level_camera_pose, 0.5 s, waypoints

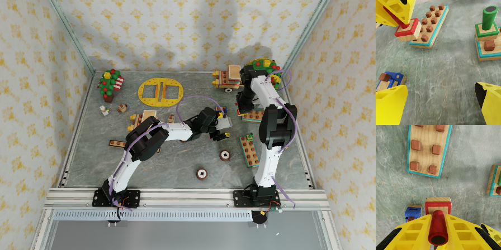R 272 851 570, 0 100 2, 9 2 -100, 15. L 190 900 506, 79 51 34, 24 25 -94, 82. Camera 954, 1 87 49, 100 -1 0
R568713392500600502509502400015 L548725376579551534524525406082

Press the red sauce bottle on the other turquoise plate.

R577715396501600498488498401000 L555727379580545540524537410082
